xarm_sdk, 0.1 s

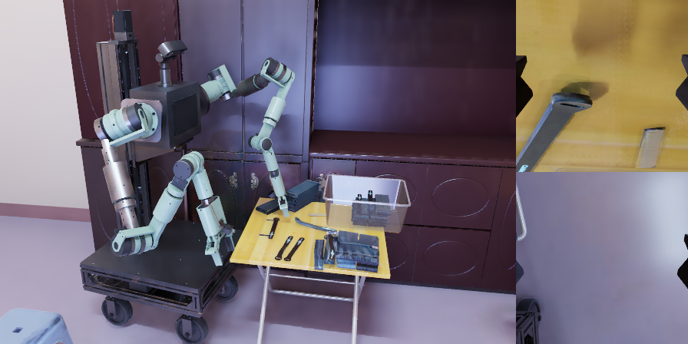R 407 -461 150, 28 1 -96, -2 -100 -1, 75. L 428 157 47, 25 15 -96, -34 94 6, 73. Camera 932 -1619 905, -32 88 -34, 94 34 0
right.set_servo_cartesian([406.6, -460.7, 150.4, -179.2, -16.5, -1.5])
right.set_gripper_position(850)
left.set_servo_cartesian([427.9, 156.6, 47.5, 176.4, 16.6, -161.4])
left.set_gripper_position(822)

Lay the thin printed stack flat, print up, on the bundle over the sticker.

right.set_servo_cartesian([406.5, -460.7, 150.3, -179.2, -16.4, -1.4])
left.set_servo_cartesian([464.4, 144.7, 48.6, 178.6, 16.4, -171.3])
left.set_gripper_position(850)
